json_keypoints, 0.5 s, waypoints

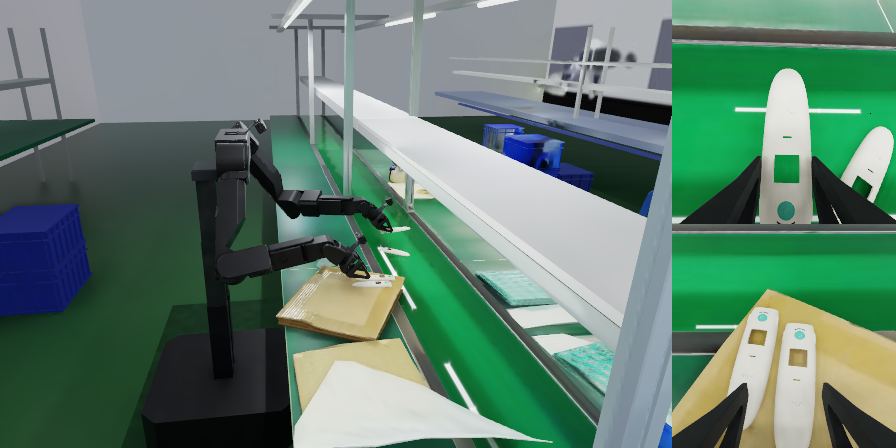R 437 -371 96, 79 0 -62, 1 -100 0, 57. L 639 105 69, 74 -2 -68, 0 -100 3, 39. Camera 139 -1820 810, 13 93 -34, 99 -13 0
{"right": {"points": [342.1, -371.1, 169.6, 436.5, -332.3, 95.7, 436.9, -409.1, 95.8]}, "left": {"points": [550.7, 107.1, 149.7, 639.1, 75.1, 69.5, 639.1, 134.1, 67.6]}}

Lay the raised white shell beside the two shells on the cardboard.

{"right": {"points": [363.7, -318.2, 245.6, 425.3, -236.8, 166.0, 469.0, -323.6, 170.5]}, "left": {"points": [504.7, 125.8, 224.9, 569.7, 59.6, 144.4, 595.4, 105.7, 144.6]}}
